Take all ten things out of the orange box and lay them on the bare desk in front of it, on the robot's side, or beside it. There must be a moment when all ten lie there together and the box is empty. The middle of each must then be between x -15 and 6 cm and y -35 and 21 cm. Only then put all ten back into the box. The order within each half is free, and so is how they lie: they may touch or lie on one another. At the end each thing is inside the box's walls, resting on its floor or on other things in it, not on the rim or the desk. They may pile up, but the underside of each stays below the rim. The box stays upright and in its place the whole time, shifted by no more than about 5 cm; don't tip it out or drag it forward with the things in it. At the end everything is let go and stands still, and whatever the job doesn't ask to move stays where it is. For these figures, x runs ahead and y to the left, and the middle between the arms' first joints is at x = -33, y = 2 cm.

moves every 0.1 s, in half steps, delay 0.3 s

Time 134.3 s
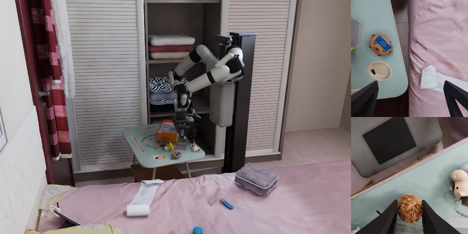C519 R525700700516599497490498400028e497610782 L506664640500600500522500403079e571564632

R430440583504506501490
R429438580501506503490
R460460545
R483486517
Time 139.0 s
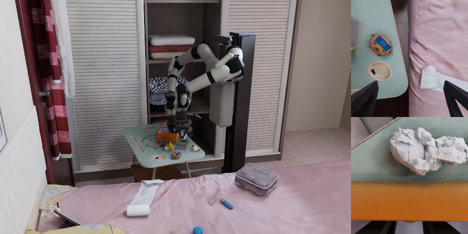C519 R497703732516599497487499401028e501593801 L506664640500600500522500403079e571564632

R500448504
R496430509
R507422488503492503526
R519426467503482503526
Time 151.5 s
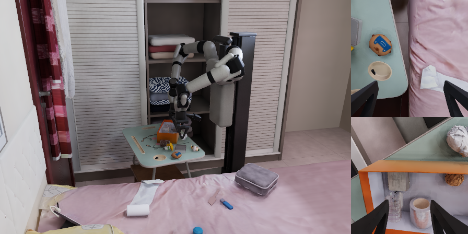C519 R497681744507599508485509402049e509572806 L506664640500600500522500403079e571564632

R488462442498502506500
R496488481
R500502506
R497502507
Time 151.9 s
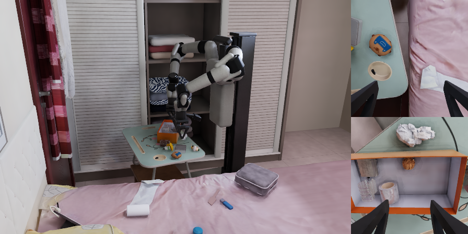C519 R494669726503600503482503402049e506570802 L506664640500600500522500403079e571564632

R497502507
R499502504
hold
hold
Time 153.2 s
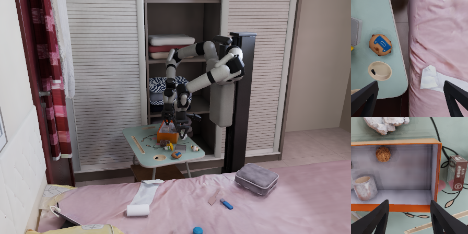C519 R486678715499600506481506402049e497582790 L506664640500600500522500403079e571564632

R521530388491504496500e499574425
R519516428495504496500e503546452
R509506469e501520479
R502500490
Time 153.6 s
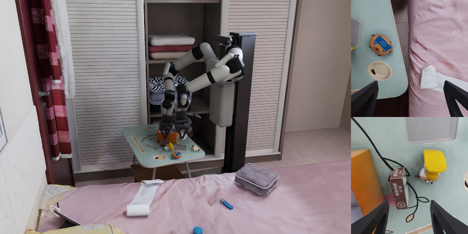C519 R486689687500600501478501403049e492601772 L506664640500600500522500403079e571564632

R494500498
R496500499
R496500499
R497498497
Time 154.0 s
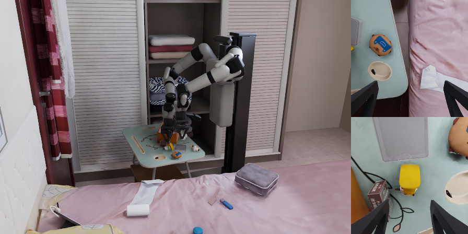C519 R488690683501600500477500403049e492605767 L506664640500600500522500403079e571564632

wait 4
R501512503
R502522505
R503530503
R506530500
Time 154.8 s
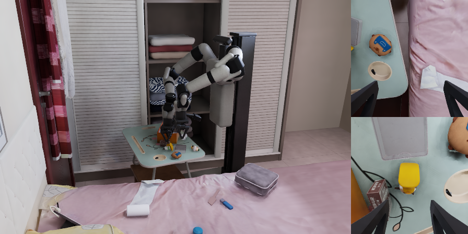C519 R487690683500600500477500403049e492606767 L506664640500600500522500403079e571564632

R508530497
R508530495
R507530494
R508528495
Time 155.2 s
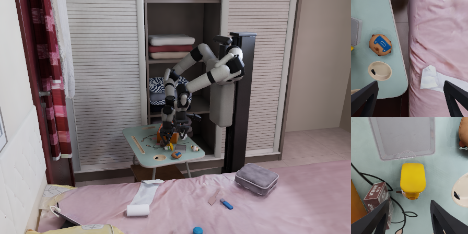C519 R486696684500600501475501403049e493609767 L506664640500600500522500403079e571564632

R508520495
R509514493
R507506492498496499460
R508502495498496499460
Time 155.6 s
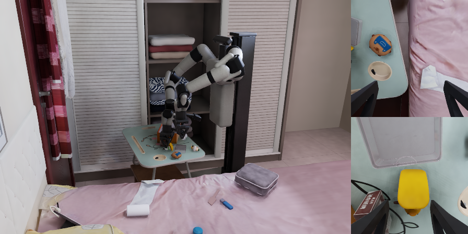C519 R486701684500600501475501403049e494611766 L506664640500600500522500403079e571564632

R506500496497496501465
R506500496497496501477
R506500496498498499477
R506500496498498499477
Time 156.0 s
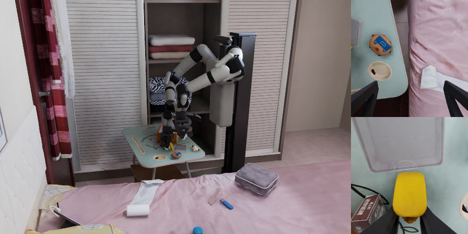C519 R486702684500600501475501403023e494612765 L506664640500600500522500403079e571564632

R505486498
R505470498
R502442507
R493426523
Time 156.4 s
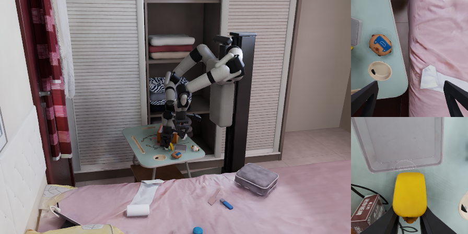C519 R487702683500600500476500403023e494611766 L506664640500600500522500403079e571564632

R493426557501500503490
R499434583502496501490
R497440599
R498440600502498501490
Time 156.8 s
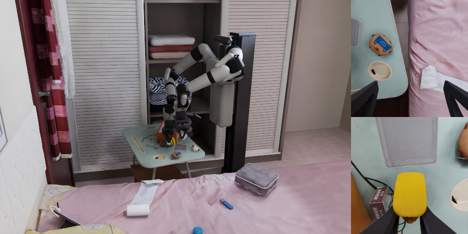C519 R489691685500600498479498402023e493605771 L506664640500600500522500403079e571564632

R501436594499496502490
R501438594501496503490
R495462558
R493484519
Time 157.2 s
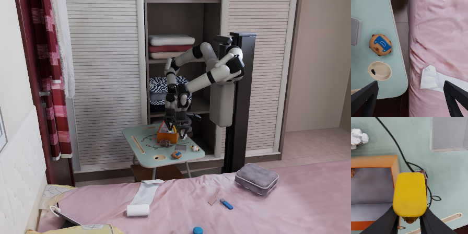C519 R491679703500600499482499402023e494592787 L506664640500600500522500403079e571564632

R497496497
R499498497
hold
R499496497
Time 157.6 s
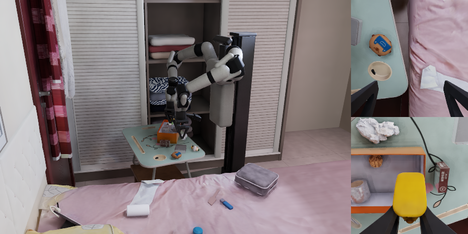C519 R491673713499600500483500401023e499583796 L506664640500600500522500403079e571564632

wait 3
R497506518e507494511
R495524564501498503490e525478535
R496540623503496503490e548458559
R508542655e565448572
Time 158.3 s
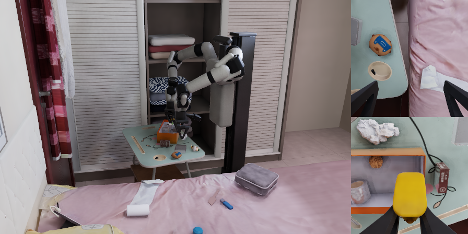C519 R491673713500600499484499401023e501582798 L506664640500600500522500403079e571564632

R511526639502502501490e568450562
R512512592e551464541
R503500537e523482517
R496496505
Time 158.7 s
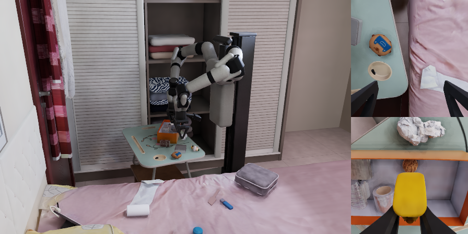C519 R494681736500600500486500401023e507576806 L506664640500600500522500403079e571564632

R495494496
R496496499
R496496499
R496498499
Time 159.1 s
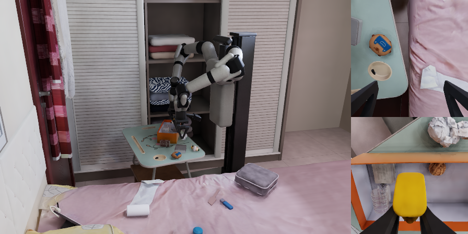C519 R495682744501600500485501401023e513573810 L506664640500600500522500403079e571564632

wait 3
R494510498
R490522498
R490524498
R499530502
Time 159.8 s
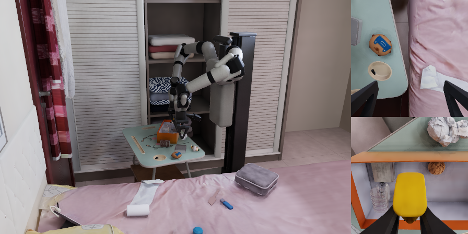C519 R495682744500600500486500401023e512573810 L506664640500600500522500403079e571564632

R500532500
R499526502
R501524503
R499528502
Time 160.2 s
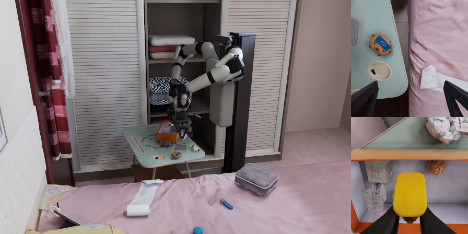C519 R494686743500600500486500401023e510575809 L506664640500600500522500403079e571564632

R501524503
R501526503
R502530501
R500524504
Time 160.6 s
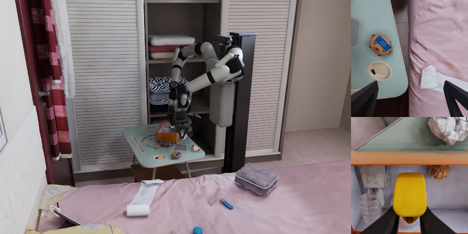C519 R493690744500600500486500401023e508579808 L506664640500600500522500403079e571564632

R502524501
R499530502
R503524503
R504524501
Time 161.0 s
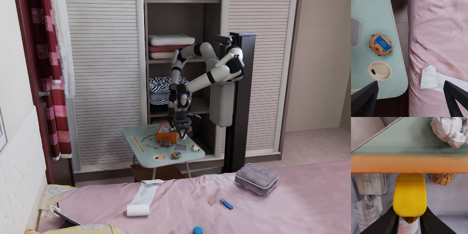C519 R493694743500600500486500401023e507581807 L506664640500600500522500403079e571564632

R499530502
R501524503
R504514501
R500512500
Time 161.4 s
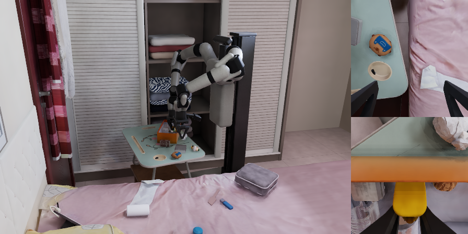C519 R493698743500600500486500401023e506584806 L506664640500600500522500403079e571564632

R499512502498502499514
R499508504500502500512
R500488504500500500511
R502472505
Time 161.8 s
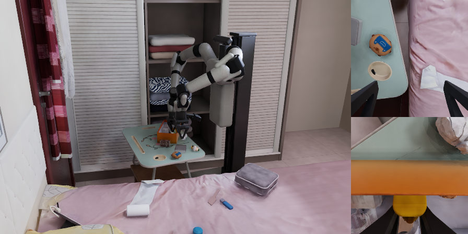C519 R493701743500600499486499401023e505585805 L506664640500600500522500403079e571564632

R504442500
R504422500
R524422471503502499511
R540432445504502500511
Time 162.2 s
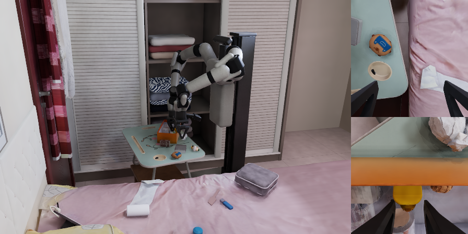C519 R493695742499600498487498401034e506582806 L506664640500600500522500403079e571564632

R554438426503500499515
R556440421501498498510
R551442423501498498515
R551440423501498498511
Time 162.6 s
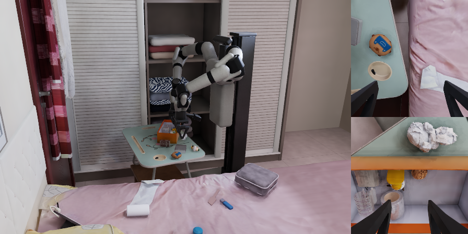C519 R500679732499600499487499401048e507576806 L506664640500600500522500403079e571564632

R530464454501498498506
R514492486e492490482
R501508509e499490491
R498504506
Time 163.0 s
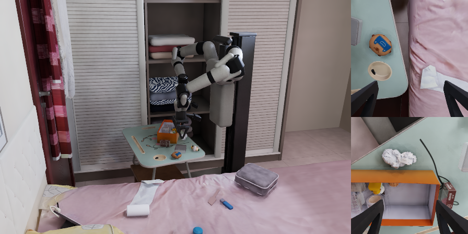C519 R509667716499600497489497401063e503576800 L506664640500600500522500403079e571564632

hold
hold
R501504503
R501512498502500501500e493510491
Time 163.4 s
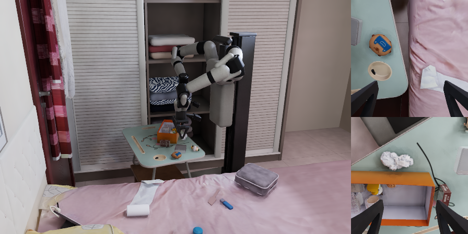C519 R509668718500600499489499401063e502576798 L506664640500600500522500403079e571564632

R506534485506498502500e478538474
R515564465508494501500e463578452
R534586444509492499500e460616431
R553590417504494500500e470638416
R574580395e489648406
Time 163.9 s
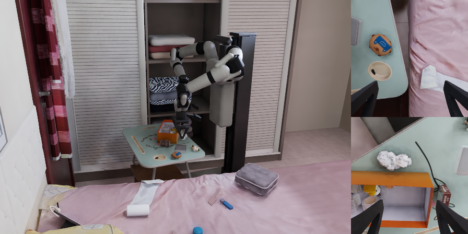C519 R509673716498600501489501401063e500581795 L506664640500600500522500403079e571564632

R588562386495500496500e511642404
R587540388491504495500e526622414
R575522409491504495500e533594431
R546508440493504495500e524556458
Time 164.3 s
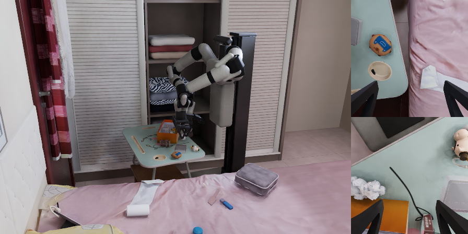C519 R520691697497600504491504400063e496608777 L506664640500600500522500403079e571564632

R522502476e511522483
R502500494
R495502502
R495502502
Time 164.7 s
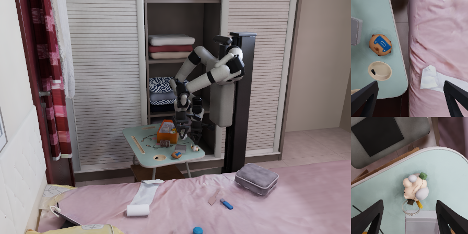C519 R531694683501600498490499401063e500623767 L506664640500600500522500403079e571564632

R497502503
R495502502
R497500503
hold
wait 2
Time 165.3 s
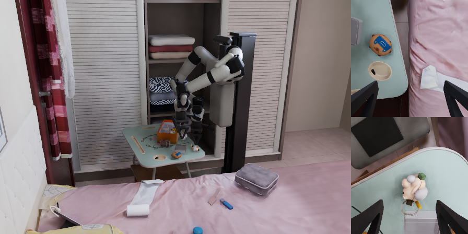C519 R530694684501600499489499401063e500623766 L506664640500600500522500403079e571564632

R504508495
R508516490
R510524491
R509526493e503500482
R506518496e497492486
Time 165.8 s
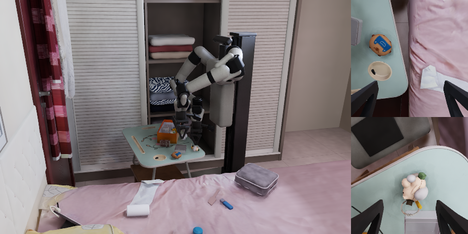C519 R530696683500600500488500401063e500624765 L506664640500600500522500403079e571564632

R503516499
R497520492
R499518497
R505510498
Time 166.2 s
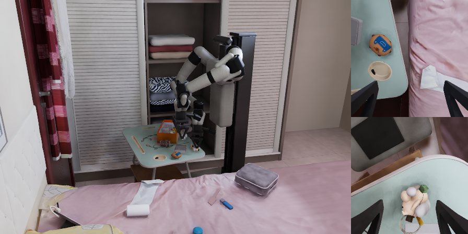C519 R531700683500600500489500401063e501625764 L506664640500600500522500403079e571564632

R507508494
R506506496498498499460
R506502496498498499460
R506500496498498499460
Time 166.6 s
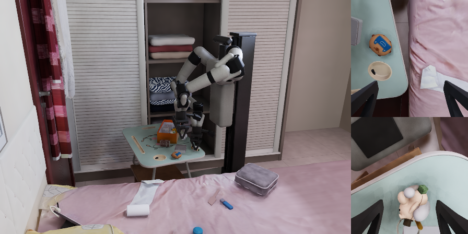C519 R530703683500600500488500401063e501625763 L506664640500600500522500403079e571564632

R505500498498498499467
R505500498498498499467
R505500498498498499467
R503484499
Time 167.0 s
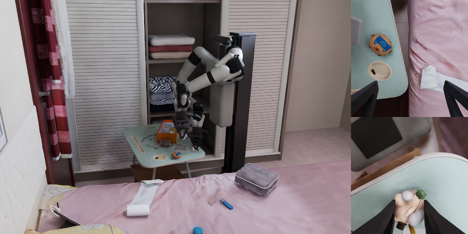C519 R530703683500600500488500401033e502625763 L506664640500600500522500403079e571564632

R503468499
R498436506
R491418514e469440503
R474420546e464422533
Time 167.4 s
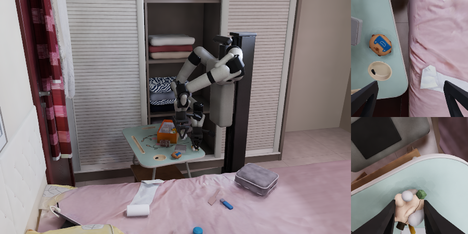C519 R531701682500600499489499401033e501624763 L506664640500600500522500403079e571564632

R456430575503502503490
R451442597506506502490
R451442595
R453438591
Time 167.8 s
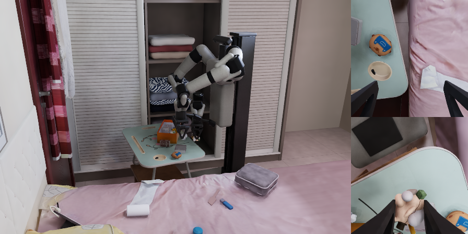C519 R529684689501600498489498401033e496612770 L506664640500600500522500403079e571564632

R451438590e521388602
R464462557e516422560
R480486520
hold
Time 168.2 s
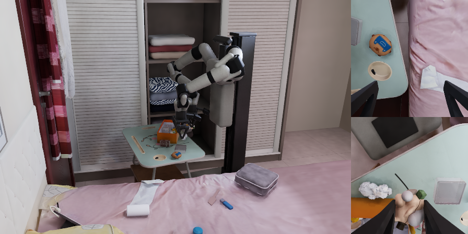C519 R522672707501600499489499401033e496598787 L506664640500600500522500403079e571564632

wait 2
R492506510e503490508
R472520534502496505490e511472521
R442536574507496509490e526446540
R418544608509496510490e540424554
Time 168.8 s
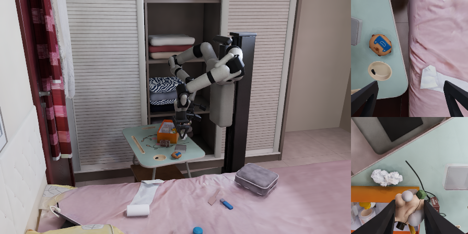C519 R520670709500600499489499401033e498588794 L506664640500600500522500403079e571564632

R412536631507500509490e556412560
R423524646503504503490e570412563
R437508643498508499490e579420558
R452494627496512499490e578434549
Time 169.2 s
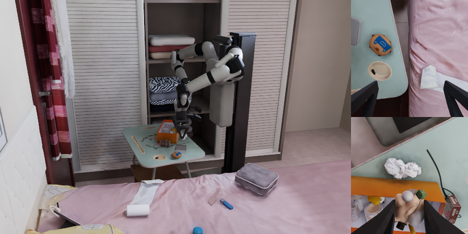C519 R510678725497600502494502400033e503580800 L506664640500600500522500403079e571564632

R469486598494512498490e568452536
R482488558494510498490e545472523
R489492524497506501490e520488510
R496496505
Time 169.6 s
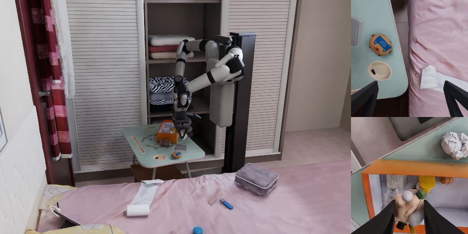C519 R500680753500600500489500401033e517565810 L506664640500600500522500403079e571564632

hold
R496498500
R496498500
R496498500
